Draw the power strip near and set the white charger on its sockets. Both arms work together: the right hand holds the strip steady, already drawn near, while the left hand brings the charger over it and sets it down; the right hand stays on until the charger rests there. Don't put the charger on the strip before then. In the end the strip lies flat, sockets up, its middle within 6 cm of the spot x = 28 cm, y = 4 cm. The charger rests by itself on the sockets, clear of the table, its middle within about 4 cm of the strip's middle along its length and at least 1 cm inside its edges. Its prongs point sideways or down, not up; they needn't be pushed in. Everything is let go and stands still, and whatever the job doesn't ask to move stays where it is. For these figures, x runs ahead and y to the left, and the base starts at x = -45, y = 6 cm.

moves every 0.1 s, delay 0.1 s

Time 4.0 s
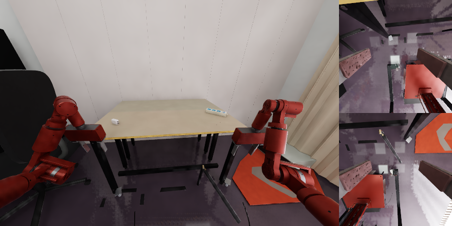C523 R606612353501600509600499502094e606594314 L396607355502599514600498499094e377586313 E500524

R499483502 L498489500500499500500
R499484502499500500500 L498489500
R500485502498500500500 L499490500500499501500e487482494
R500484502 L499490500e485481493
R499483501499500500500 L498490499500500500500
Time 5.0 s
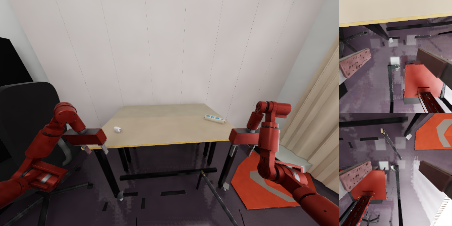C524 R605615353501600502600499502094e602592313 L395610353502598518600498500094e370587306 E500524

R499484501498500500500 L498490499500499500500
R500484500 L499490499
R500484500499500500500 L499490499
R500484500498500500500 L499490500500499500500
R499484500 L499490500
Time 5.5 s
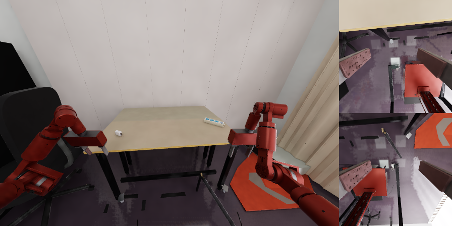C524 R607617349501600499600499498094e601592308 L397614357502598519600498495094e368588309 E500524

R499483500498501499500 L499490499500500500500
R500484500 L499490499
R500483500498500500500 L498489499500499501500
R499484500 L499490499
R499489500 L499495498
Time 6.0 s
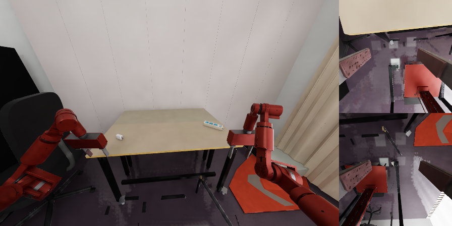C525 R605621349501600495600499500094e598593308 L394618351502598521600499498094e366593300 E500524

R500496500 L499501498
L499504499
R500498499 L499503499
R499498499 L499503499
L499502499
hold
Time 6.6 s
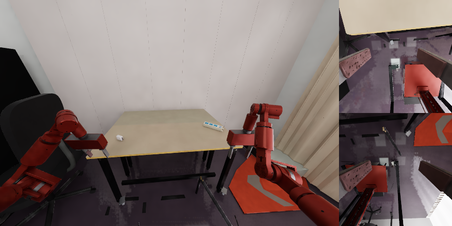C525 R604622353501600495600499501094e598594312 L394620354501598520600499499094e365594303 E500524

hold
B505499502
B509497505
B514496506
B517495507
B518495508
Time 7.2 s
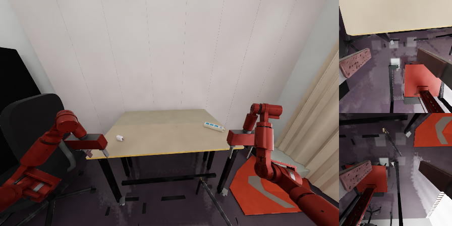C525 R600621356501600495600499501094e594593315 L389619356501598520600499500094e361593304 E500524

B518495508
B518494508
B518494509
B518494509
B518494508
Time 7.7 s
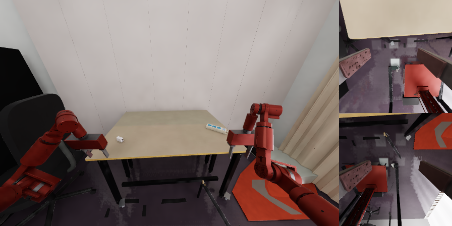C524 R603621355501600495600499500094e596593314 L392620356501598520600499499094e364593305 E500524

B518495508
B518495508
B518495508
B518494509
B518494509
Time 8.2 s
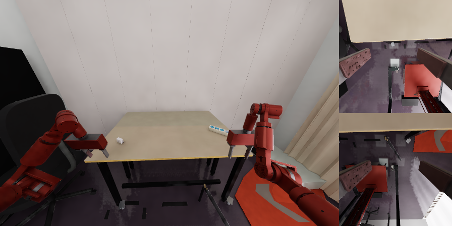C524 R603621355501600495600499501094e596593314 L392620356501598520600499499094e363593305 E500524

B518494508
B518494508
B518495508
B518495508
B518495508
